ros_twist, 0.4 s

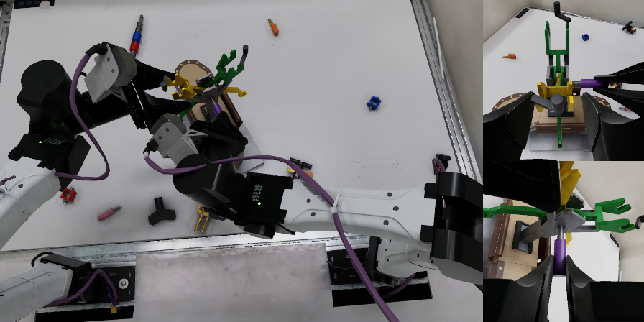R 266 0 207, 96 18 -21, 27 -66 70, 14. L 307 67 249, 37 -93 -6, -93 -37 -1, 57. Camera -30 -28 804, 33 -1 -94, -7 -100 -1

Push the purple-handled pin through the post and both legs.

right_twist: {linear: {x: 0.000, y: 0.000, z: -0.003}, angular: {x: -0.02, y: 0.01, z: 0.00}}
right_gripper: {position: 0.000}
left_twist: {linear: {x: -0.010, y: 0.022, z: 0.000}, angular: {x: 0.00, y: 0.01, z: 0.00}}
left_gripper: {position: 0.060}
